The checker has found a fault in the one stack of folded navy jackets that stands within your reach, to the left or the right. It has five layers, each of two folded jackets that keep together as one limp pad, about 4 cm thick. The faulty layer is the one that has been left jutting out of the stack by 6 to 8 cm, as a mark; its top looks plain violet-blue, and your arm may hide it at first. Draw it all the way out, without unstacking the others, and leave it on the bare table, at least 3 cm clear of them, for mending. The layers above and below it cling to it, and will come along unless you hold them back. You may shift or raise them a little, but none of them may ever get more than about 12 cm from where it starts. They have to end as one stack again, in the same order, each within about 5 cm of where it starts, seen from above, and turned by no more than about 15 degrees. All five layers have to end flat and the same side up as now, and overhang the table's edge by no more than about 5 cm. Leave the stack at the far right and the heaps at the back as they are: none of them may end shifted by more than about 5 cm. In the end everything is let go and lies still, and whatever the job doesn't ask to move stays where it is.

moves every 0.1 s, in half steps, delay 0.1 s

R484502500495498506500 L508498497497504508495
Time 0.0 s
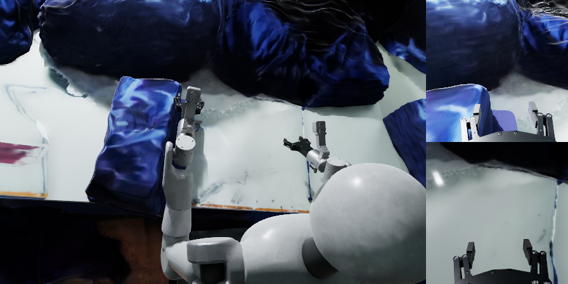C561 R629726384483560578597499523071e664715262 L513691398504526597600500496071e510716269

R468504503491496511500 L515496495495508514495
R449502505486494519500 L521490488492512521492
R437502504484492525500 L522492482490516525494
R431502504483492527500e508496547 L519496474489518529492
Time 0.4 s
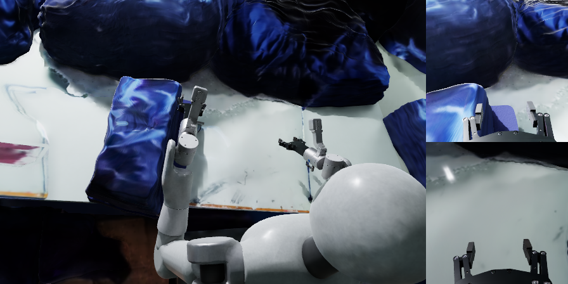C561 R621727383474564572596510526071e660716266 L517691396507532595599511489064e505714269

R434506502482492524500 L513502469487518531494
R438508500480490520500 L509506467487518531492
R432506498480490524500e502494540 L503506468489518531494
R436506496482492524500 L497512468489516533492
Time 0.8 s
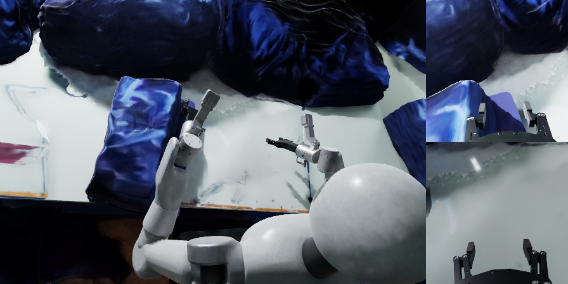C561 R606729382456567560590533529071e660716274 L520692390512542590592529474055e491707269

R434506494482492524500 L495514467487516533494
R431508491479492526500e485500527 L495514467487518531492e422430495
R432508492480492524500 L493514469487518531494e426424493
R433508490482492524500 L489516471489518533492
